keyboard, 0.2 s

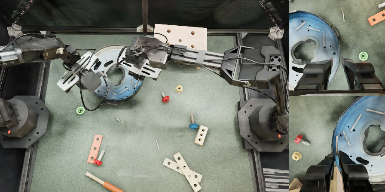R -18 787 338, 3 100 1, -90 2 44, 5. L -195 761 302, 24 96 -15, -64 4 -77, 15. Camera 887, 0 95 32, 100 0 0

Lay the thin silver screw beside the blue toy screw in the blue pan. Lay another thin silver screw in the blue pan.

R> a13 f16 w14 q2 x5 L> a27 s6
